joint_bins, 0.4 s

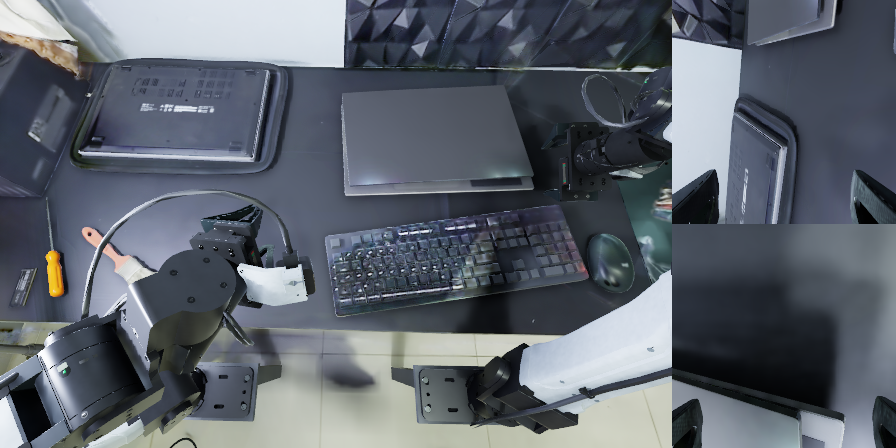R joints -29 109 74 -38 -13 61, 378 -396 58, 36 5 -93, -93 -3 -36, 84. L joints -49 31 22 -26 -28 57, 208 105 162, 83 -26 -50, -53 -10 -84, 67. Camera 49 -1 571, 39 1 -92, 1 -100 0

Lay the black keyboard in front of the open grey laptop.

126 127 118 137 127 126 220 129 127 128 128 127 128 174
